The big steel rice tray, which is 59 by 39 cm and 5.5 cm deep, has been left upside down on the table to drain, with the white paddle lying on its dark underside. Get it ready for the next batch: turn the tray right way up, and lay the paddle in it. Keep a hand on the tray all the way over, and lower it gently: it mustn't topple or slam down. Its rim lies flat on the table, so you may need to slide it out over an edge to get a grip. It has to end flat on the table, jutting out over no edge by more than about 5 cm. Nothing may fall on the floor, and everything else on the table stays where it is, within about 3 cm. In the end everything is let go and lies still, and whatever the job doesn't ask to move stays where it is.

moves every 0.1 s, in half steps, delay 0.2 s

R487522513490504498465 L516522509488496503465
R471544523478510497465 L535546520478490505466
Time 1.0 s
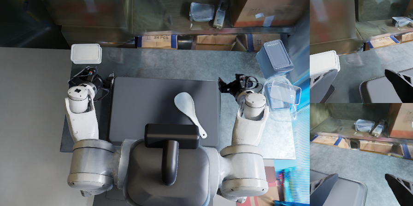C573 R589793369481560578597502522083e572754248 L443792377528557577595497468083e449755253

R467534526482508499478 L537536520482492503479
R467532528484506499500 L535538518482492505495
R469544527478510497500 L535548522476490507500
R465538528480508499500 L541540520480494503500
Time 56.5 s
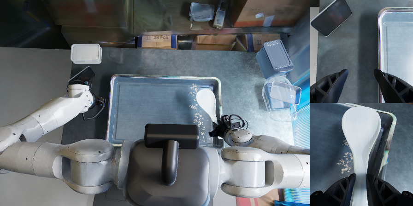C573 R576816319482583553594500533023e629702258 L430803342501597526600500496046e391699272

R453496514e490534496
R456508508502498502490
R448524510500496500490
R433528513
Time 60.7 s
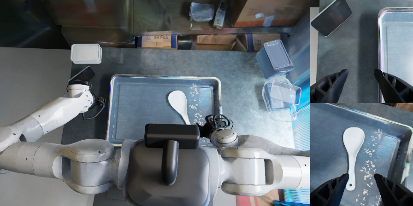C573 R558807317477582553592500539047e628705257 L430804342501597526600500496046e391699272

hold
hold
hold
hold
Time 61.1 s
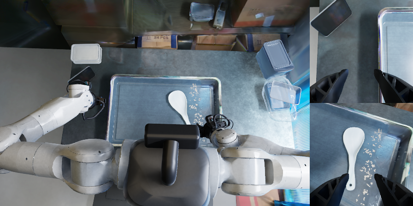C573 R558807317477582553592500539047e628705257 L430804342501597526600500496046e391699272

done
